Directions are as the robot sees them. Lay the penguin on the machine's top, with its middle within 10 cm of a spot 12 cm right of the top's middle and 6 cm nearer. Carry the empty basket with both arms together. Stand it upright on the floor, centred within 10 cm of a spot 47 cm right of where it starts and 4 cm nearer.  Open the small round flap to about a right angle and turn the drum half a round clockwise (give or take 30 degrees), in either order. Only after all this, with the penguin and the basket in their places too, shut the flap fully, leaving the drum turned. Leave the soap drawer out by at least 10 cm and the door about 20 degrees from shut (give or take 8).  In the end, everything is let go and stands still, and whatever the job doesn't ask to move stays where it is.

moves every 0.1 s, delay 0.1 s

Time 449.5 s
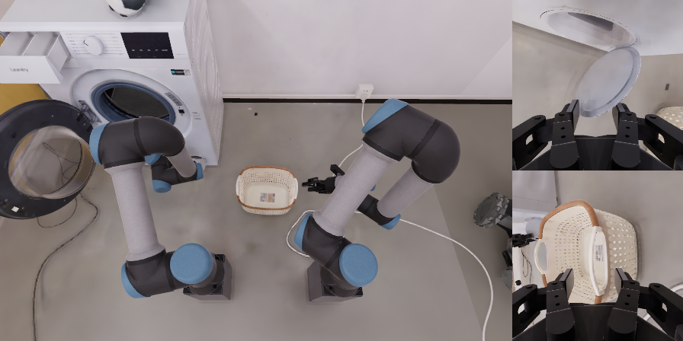C562 R553799389426563522564577492047 L411822421543587522587453517039

L483502509511497514500
L483502511512497516500
L483502513513497517500
L486502511511498514500
L486502514512498515500
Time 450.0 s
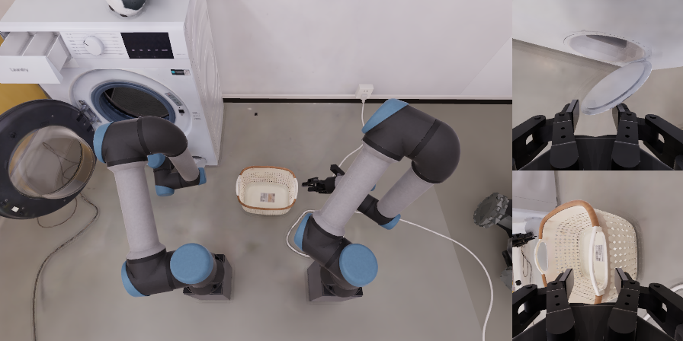C562 R553799389426563522564577492047 L406823424527590533593466515039

L487502514512498516500
L489502513511498514500
L490502514511499515500
L491501514511499514500
L492501514510500514500
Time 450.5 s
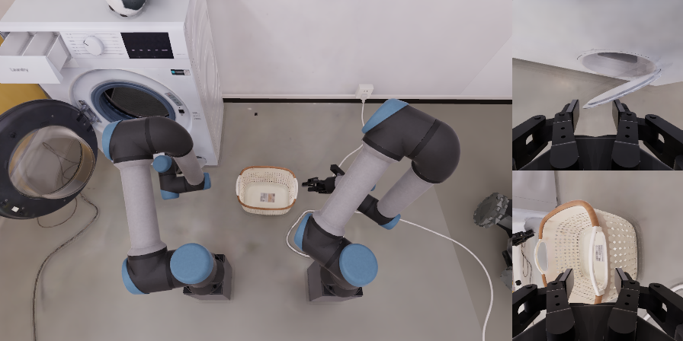C562 R553799389426563522564577492047 L402824428513589544597480513039

L493501514510500513500
L494501513509500512500
L495501513509500511500
L495501512508501510500
L496501510507501508500
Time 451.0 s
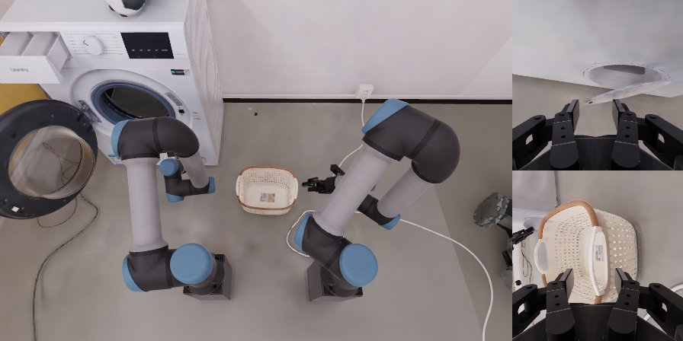C562 R553799389426563522564577492047 L400824431501585552599491512039

L497501510506501507500
L498501509505501506500
L498500509504501505500
L498500509504500505500
L498500509503500504500
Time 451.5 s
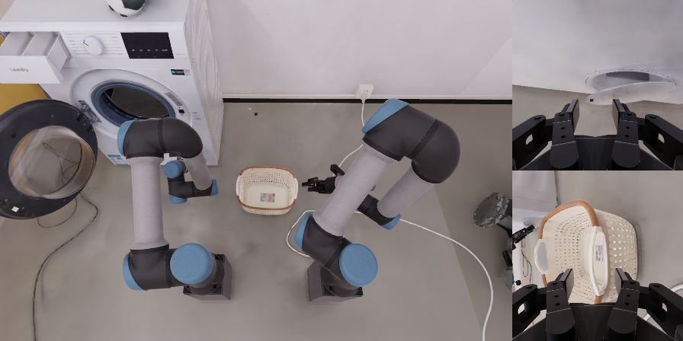C562 R553799389426563522564577492047 L399824434496583556599497511039

L499500508503500504500
L499500507502500503500
L500500507
L500500506
L500500506
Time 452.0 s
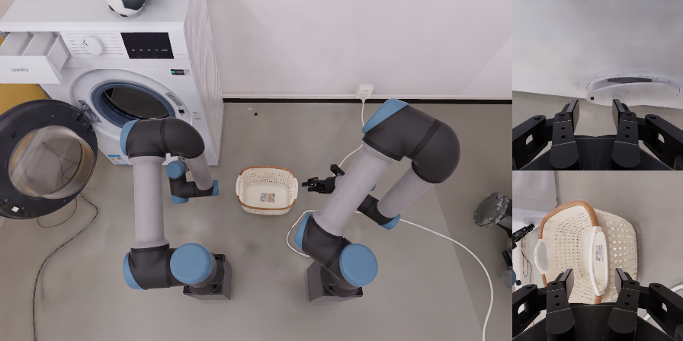C562 R553799389426563522564577492047 L399825435493581558599500511039

L500500506
L499501505
L500501505
L500501505
L500501505
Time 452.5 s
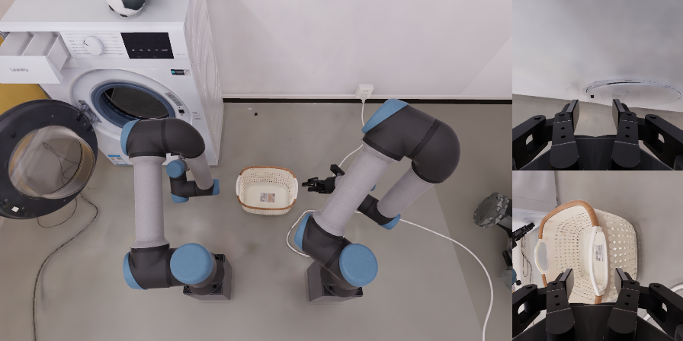C562 R553799389426563522564577492047 L399825437493581558599500511039

L500500506
L500500506
L500500505
L500500505
L499500504
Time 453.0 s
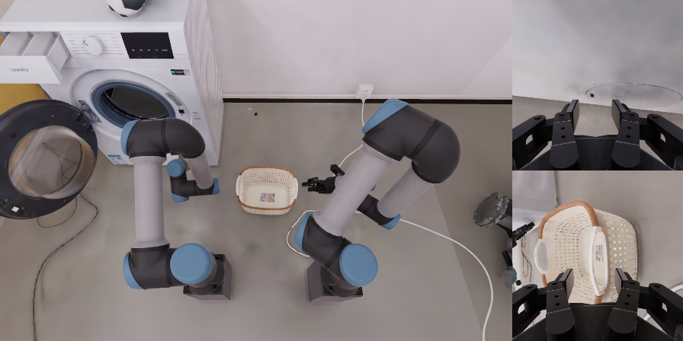C562 R553799389426563522564577492047 L399825437493581558599500511039

L499499504
L499499504
L499498504
L499498504
L499498504
L499498503
L499498503
L499498503
L499498503
L499498503
L499498503
L499494493
L498485472
L498480462
L498481466
L498485476
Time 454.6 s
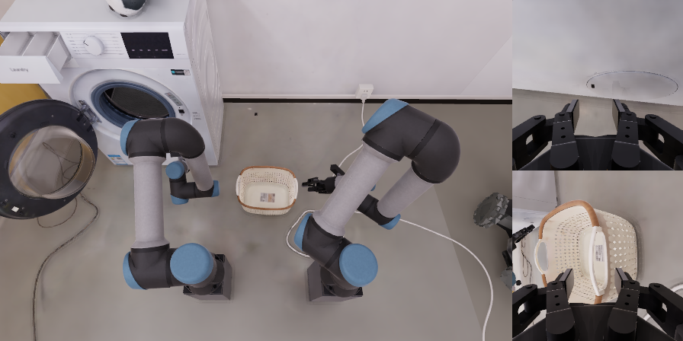C562 R553799389426563522564577492047 L399823430493582557599500511039

L498489487
L498493495
L499495499
L499497502
L500499503
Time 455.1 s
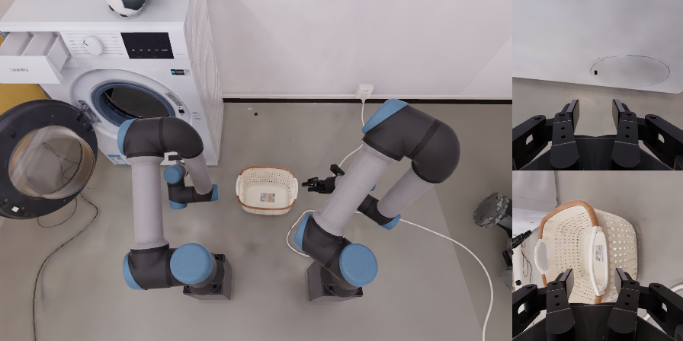C562 R553799389426563522564577492047 L399820427493581558599500511039

L500500504
L500501503
L500502503
L500502502
hold
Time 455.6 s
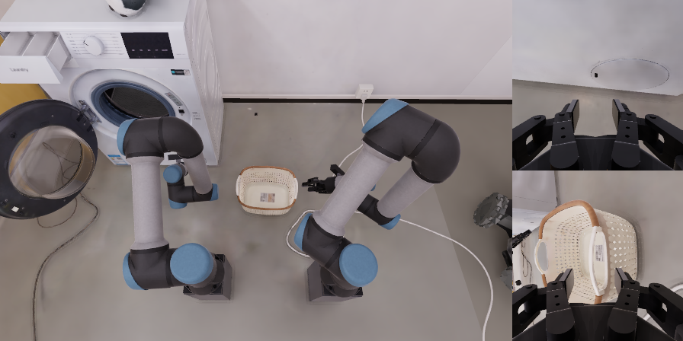C562 R553799389426563522564577492047 L399820428493581558599500511039

hold
L500502499
L500502498
L500502498
L500501498
L500501498
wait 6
L499496502
L494488505
L486474509501499500500
L476455515502498500500
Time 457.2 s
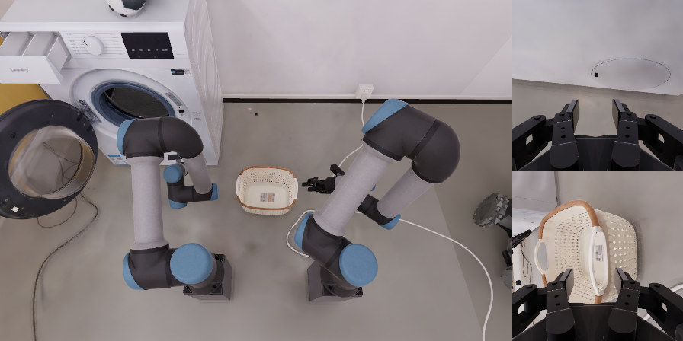C562 R553799389426563522564577492047 L398819428493581558599500511039

L465435518502497500500
L455415519503496500500
L445396516503495501500
L436378509503494501500
L449401505502495501500
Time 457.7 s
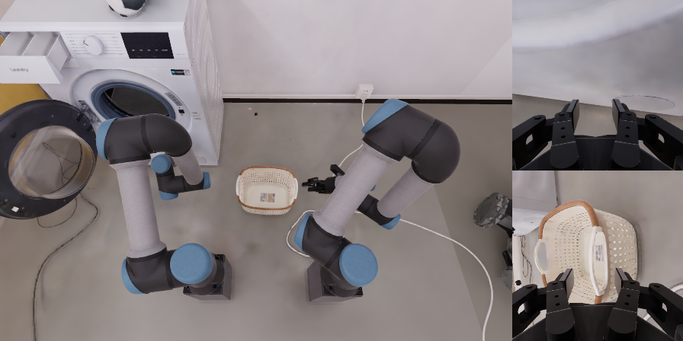C562 R553799389426563522564577492047 L386797433491580559599500515039

L444390495503494501500
L441379484503494502500
L453401484503495501500
L449386472503495502500
L447375457503494502500
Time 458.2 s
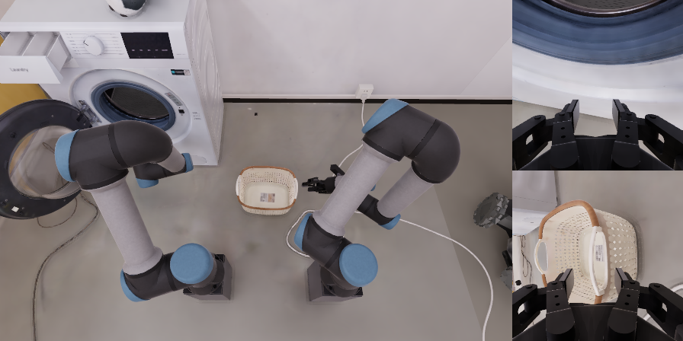C562 R553799389426563522564577492047 L368762429486578561598501521039

L458398462502495502500
L457385447503494502500
L459378433503494502500
L469402443502495502500
L471394429503494502500
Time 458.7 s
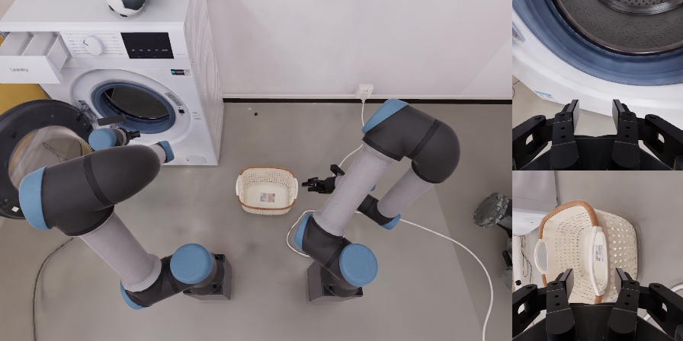C562 R553799389426563522564577492047 L356731415481576562596502527039

L477392417503494503500
L484414431502495502500
L489411420502495503500
L495413412502494503500
L501412404502494503500
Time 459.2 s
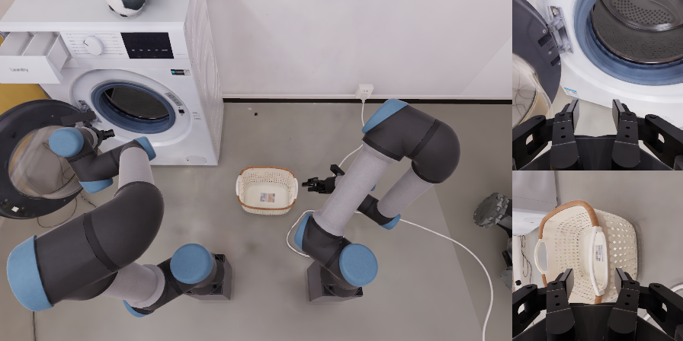C562 R553799389426563522564577492047 L350701390475574562594504533039

L503432422502495502500
L508438423502496502500
L511446427502496502500
L514451430502496502500
L514459438501497502500
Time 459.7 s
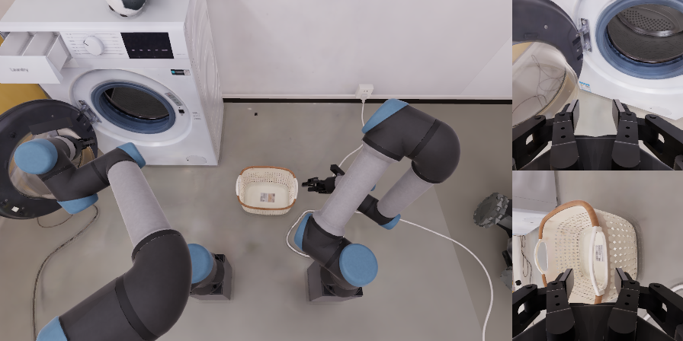C562 R553799389426563522564577492047 L353682367470573562593506537039

L512469452501497502500
L509480468
L506488481
L504494490
L502497495
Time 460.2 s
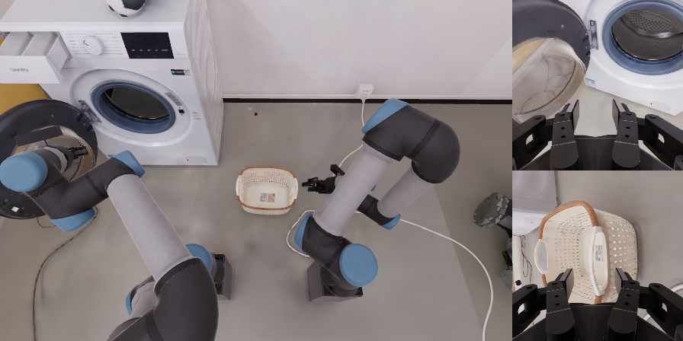C562 R553799389426563522564577492047 L356676358468572562592507539039

L501498497
hold
hold
hold
L499501502
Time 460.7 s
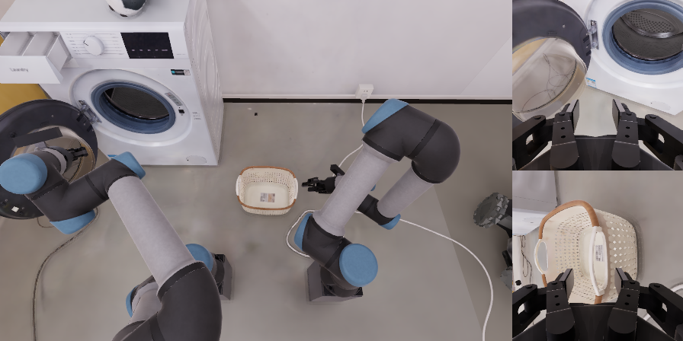C562 R553799389426563522564577492047 L356676357468572562592507540039

L499501502
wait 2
L497498502
L491494506499498499500
L479487511498496497500
L465479518497493496500
L450473524496489494500
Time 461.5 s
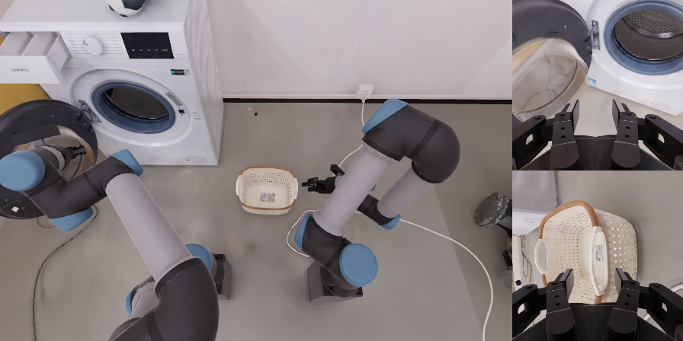C562 R553799389426563522564577492047 L353675359468573560591506541039

L435469530495486493500
L422467535494483492500
L410469538493481491500
L401472539493479490500
L393478538492478490500
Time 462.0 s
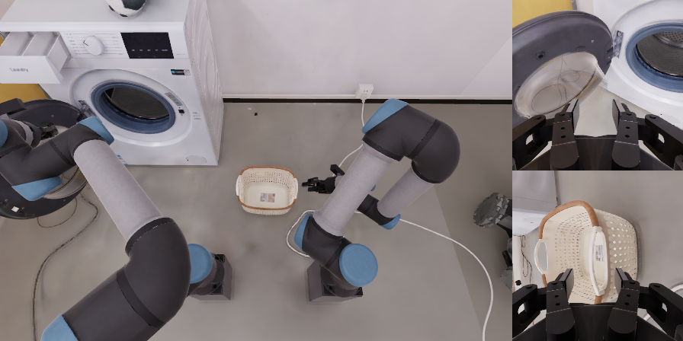C562 R553799389426563522564577492047 L328665370465580549582502557039

L389486536492477490500
L388494532492477490500
L390502527492477491500
L395509522493478491500
L402515516493480492500
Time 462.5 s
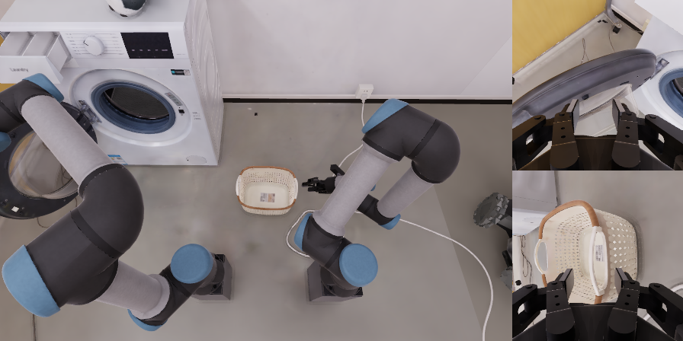C562 R553799389426563522564577492047 L298663378463586536569499573039

L412518511494482493500
L425520507494484494500
L440518504495487496500
L456515502497490497500
L472510500498493498500
